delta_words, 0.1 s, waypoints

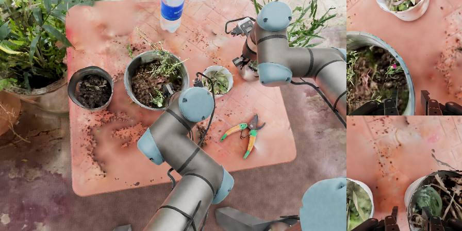R 331 783 409, 16 98 10, 86 -19 47, 42. L 53 788 241, -13 95 27, 40 30 -87, 41. Camera 893, 8 96 25, 100 -8 0

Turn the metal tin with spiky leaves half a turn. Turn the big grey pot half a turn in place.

R right 2 down 14 tipnear 1 ccw 1 close 1 L left 1 down 12 away 3 tipnear 1 ccw 1 open 1
